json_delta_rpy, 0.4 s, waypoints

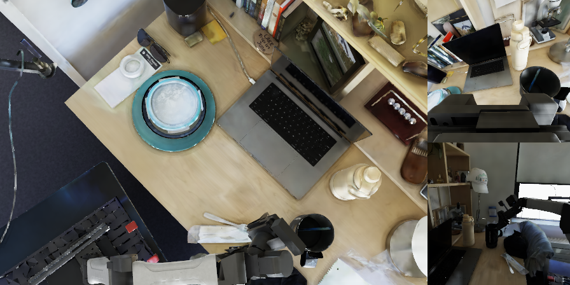R 482 -187 215, 77 23 -60, 8 -96 -27, 31. Camera 366 -99 1454, 10 13 -99, 80 -60 0

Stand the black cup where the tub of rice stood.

{"arm": {"position": {"x": 29.4, "y": -54.3, "z": 20.0}, "rotation": {"roll": -12.8, "pitch": -4.3, "yaw": 3.1}}}
